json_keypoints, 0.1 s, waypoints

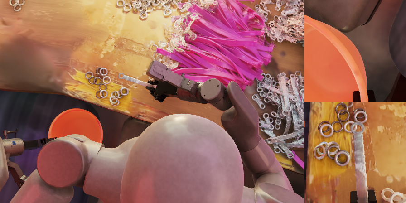R 259 118 107, 4 72 -69, 100 -7 -1, 12. L -12 421 -53, 25 -41 -87, -44 75 -49, 8. Camera 70 60 1047, 15 4 -99, 28 -96 0
{"right": {"points": [254.4, 30.9, 189.8, 243.2, 118.7, 107.2, 275.5, 116.4, 106.7]}, "left": {"points": [-42.4, 470.6, 51.7, -18.1, 431.5, -60.0, -5.8, 410.5, -46.4]}}

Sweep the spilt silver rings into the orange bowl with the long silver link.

{"right": {"points": [283.6, 95.7, 203.9, 275.4, 183.8, 122.3, 295.4, 183.3, 122.2]}, "left": {"points": [4.7, 467.9, 45.9, 29.9, 425.1, -63.8, 38.7, 409.9, -54.0]}}
